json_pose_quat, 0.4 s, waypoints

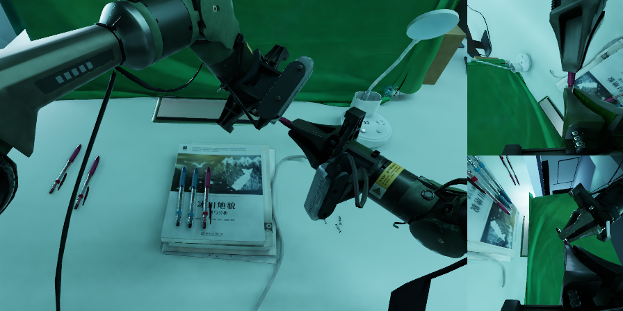R 349 -57 214, 72 69 -3, 10 -6 99, 10. L 385 -17 218, 28 -51 -81, -59 57 -57, 8. Camera 5 53 518, 68 -2 -73, 2 -100 4
{"right": {"position": [0.349, -0.057, 0.214], "rotation": [0.236, 0.319, 0.644, 0.654], "gripper": 0.010}, "left": {"position": [0.385, -0.017, 0.218], "rotation": [0.037, -0.347, 0.886, -0.305], "gripper": 0.008}}

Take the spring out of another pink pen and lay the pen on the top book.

{"right": {"position": [0.356, -0.050, 0.213], "rotation": [0.236, 0.318, 0.644, 0.655], "gripper": 0.000}, "left": {"position": [0.386, -0.015, 0.218], "rotation": [0.037, -0.348, 0.886, -0.305], "gripper": 0.000}}
